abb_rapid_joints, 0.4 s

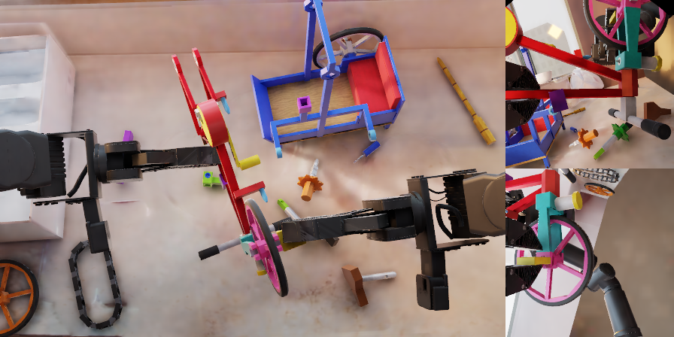R joints -25 -41 39 -89 93 -58 -56, 308 -6 233, -17 97 16, -25 -20 95, 19. L joints -39 47 -48 -74 -86 -53 43, 437 103 158, 13 -98 -17, 25 20 -95, 12. Camera 159 0 909, 32 6 -94, 2 -100 -6
T_ROB_R: MoveAbsJ [-24.7,-41.0,39.1,-89.4,93.1,-57.8,-55.5], vmax, fine, tool0;
T_ROB_R: g_MoveTo 18.8;
T_ROB_L: MoveAbsJ [-38.5,47.3,-48.1,-74.0,-85.6,-53.5,42.7], vmax, fine, tool0;
T_ROB_L: g_MoveTo 12.2;

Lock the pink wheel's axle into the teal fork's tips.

T_ROB_R: MoveAbsJ [-25.2,-42.6,39.7,-88.2,94.9,-57.4,-59.2], vmax, fine, tool0;
T_ROB_R: g_MoveTo 20.7;
T_ROB_L: MoveAbsJ [-39.0,48.1,-47.1,-74.5,-83.5,-54.5,42.9], vmax, fine, tool0;
T_ROB_L: g_MoveTo 0.0;
